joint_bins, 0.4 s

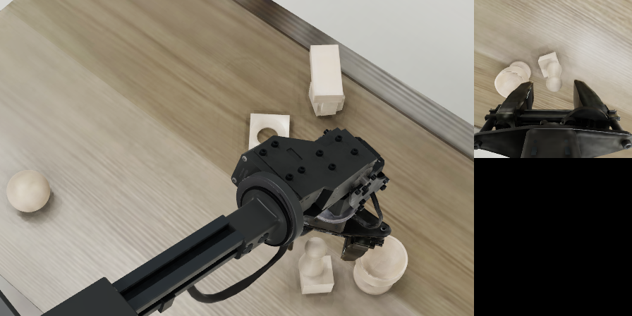R joints -10 7 15 2 66 -34, 311 -53 108, 3 1 -100, -39 92 0, 42. Camera 83 -136 750, 34 26 -90, 61 -79 0

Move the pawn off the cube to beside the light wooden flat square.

128 137 139 128 108 127 210
